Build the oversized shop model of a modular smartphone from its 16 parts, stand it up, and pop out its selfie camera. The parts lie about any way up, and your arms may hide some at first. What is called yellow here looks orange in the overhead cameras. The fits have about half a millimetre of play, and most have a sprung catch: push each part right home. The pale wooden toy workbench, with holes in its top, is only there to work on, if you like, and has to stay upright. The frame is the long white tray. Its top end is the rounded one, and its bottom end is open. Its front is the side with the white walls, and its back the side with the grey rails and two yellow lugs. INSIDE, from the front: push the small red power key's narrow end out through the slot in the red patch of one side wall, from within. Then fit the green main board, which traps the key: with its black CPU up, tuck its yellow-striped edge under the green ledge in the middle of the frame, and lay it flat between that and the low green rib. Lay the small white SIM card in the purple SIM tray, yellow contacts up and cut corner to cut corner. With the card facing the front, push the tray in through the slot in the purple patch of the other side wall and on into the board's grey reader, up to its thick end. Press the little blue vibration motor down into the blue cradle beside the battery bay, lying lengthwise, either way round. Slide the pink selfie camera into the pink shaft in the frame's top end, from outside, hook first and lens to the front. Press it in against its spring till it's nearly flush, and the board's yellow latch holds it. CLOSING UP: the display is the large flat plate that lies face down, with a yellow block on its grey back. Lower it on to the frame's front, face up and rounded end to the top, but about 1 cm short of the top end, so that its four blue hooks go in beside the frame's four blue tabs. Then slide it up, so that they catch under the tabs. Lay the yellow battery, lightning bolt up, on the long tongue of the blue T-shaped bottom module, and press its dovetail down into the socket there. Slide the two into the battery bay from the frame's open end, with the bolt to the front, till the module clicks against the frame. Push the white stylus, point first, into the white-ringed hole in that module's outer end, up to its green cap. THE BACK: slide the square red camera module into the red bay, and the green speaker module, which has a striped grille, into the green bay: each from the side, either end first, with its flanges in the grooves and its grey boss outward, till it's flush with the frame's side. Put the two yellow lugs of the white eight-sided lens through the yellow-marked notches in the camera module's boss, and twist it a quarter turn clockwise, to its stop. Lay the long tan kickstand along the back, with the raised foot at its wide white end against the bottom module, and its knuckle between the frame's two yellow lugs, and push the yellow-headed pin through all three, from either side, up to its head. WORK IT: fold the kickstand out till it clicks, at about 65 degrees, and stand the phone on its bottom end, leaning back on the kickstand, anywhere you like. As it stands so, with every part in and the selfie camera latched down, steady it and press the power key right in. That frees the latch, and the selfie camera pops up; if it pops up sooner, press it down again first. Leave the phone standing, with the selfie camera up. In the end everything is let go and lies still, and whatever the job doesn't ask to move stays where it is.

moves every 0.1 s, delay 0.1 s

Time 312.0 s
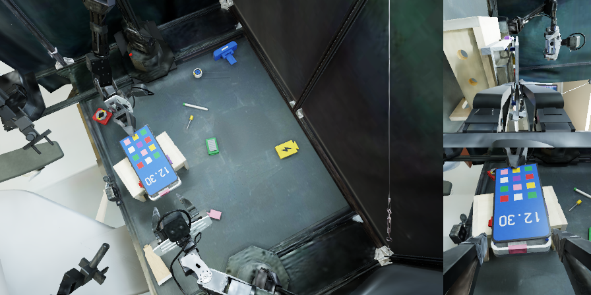C573 R465692274451535580586503551059 L430718329555504417504600508004

R500511503500501495500 L501498499
R500511503500501495500 L501498499
R499510503500501496500
R500510503500501495500
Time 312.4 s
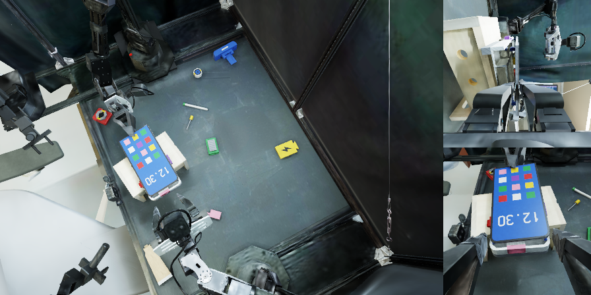C573 R465692274452535580586503551059 L430718329555504417504600508004

R500511503500501495500
R500511503500501495500
R500510503500501496500
R500510503500501495500
R500511503500501495500
R500511503500501495500
R500512503500501495500
R500511503500501495500
R500511502500501495500
R500512502499501495500
R500512502499501495500
R499512503499501495500
R500511503500501495500
R499510503500501495500
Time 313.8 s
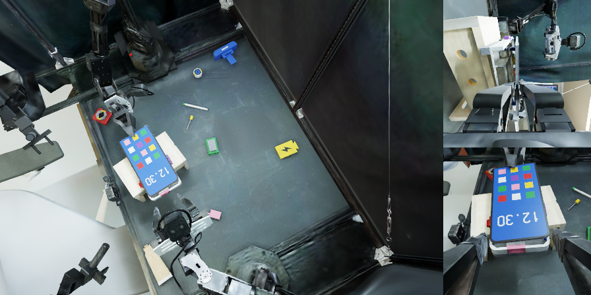C573 R465692274452536580586503550059 L430718328555504417504600508004

R499510503500501495500
R499511503500501495500 L499499500
R499510503500501495500 L499500500501501501497
R500510503500501495500 L499500499
R500510503500501495500
R499511503500501495500 L500501500501500501497
R500510503500501496500 L500501500500500502497
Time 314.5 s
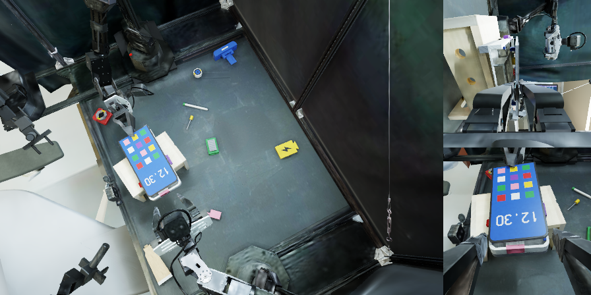C573 R465692274452536580586503550059 L430717328555505417503600508004

R500510503500501495500 L500501500500500503497
R499510503500501495500 L500502500500500504497
R499511502500501495500 L500501500500500504497
R500510503500501496500 L499501499500500504497
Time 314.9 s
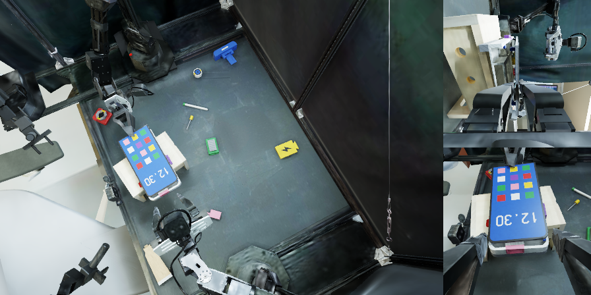C573 R465692274452535580586502550059 L430717328555506417500600508004

R500510503500501496500 L500501500499500504497
R499511502500500495500 L500501500499499504497
R500511502500501495500 L500501500500500504497
R500512502499501495500 L500501500500500503497
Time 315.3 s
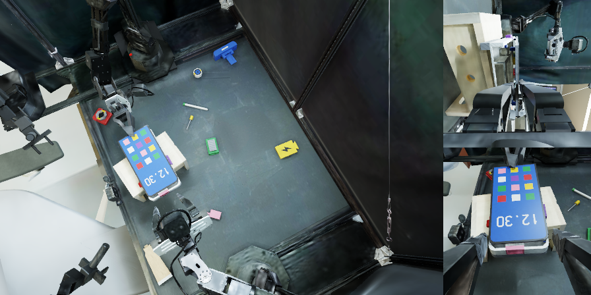C573 R465692274452535580586502551059 L430717328555508417497600507004

R500511502500501495500
R500511503500501496500 L500502500
R500510503500501496500
R500511503499501496500
